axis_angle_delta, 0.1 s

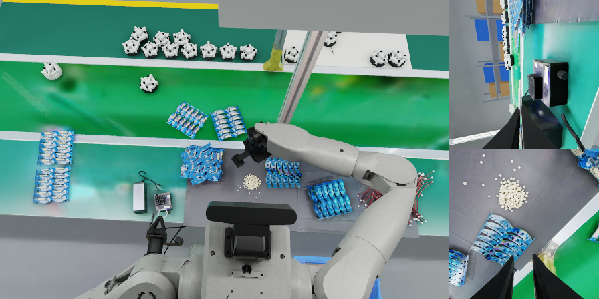R 470 -56 196, -7 -5 -100, 80 59 -8, 20. L 223 322 82, 97 0 -23, -23 0 -97, 2. Camera 41 45 1424, 35 2 -94, 5 -100 0

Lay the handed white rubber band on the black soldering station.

right position: 0.0 0.0 -0.1; rotation: 0.52 0.04 -0.85 0.2; gripper: 2.0
left position: 0.3 0.0 -0.5; rotation: -0.21 -0.95 -0.23 0.6; gripper: 0.0
